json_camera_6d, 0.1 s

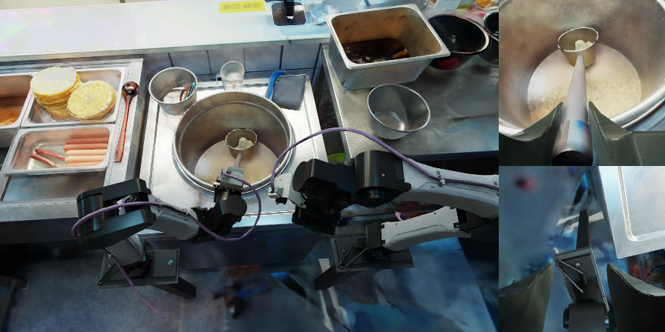R 157 125 700, -34 39 85, 20 -86 48, 54. L -57 48 912, 13 -73 67, 98 19 2, 24. Camera 1152, -2 -48 -88
{"right": {"position": [0.157, 0.125, 0.700], "rotation": [-0.919, -0.336, -0.208, 0.204, -0.855, 0.476], "gripper": 0.054}, "left": {"position": [-0.057, 0.048, 0.912], "rotation": [0.137, -0.653, -0.745, 0.982, 0.187, 0.017], "gripper": 0.024}}

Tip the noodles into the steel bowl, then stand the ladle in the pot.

{"right": {"position": [0.157, 0.126, 0.700], "rotation": [-0.919, -0.336, -0.208, 0.204, -0.855, 0.476], "gripper": 0.056}, "left": {"position": [-0.057, 0.048, 0.912], "rotation": [0.137, -0.653, -0.745, 0.982, 0.187, 0.017], "gripper": 0.000}}
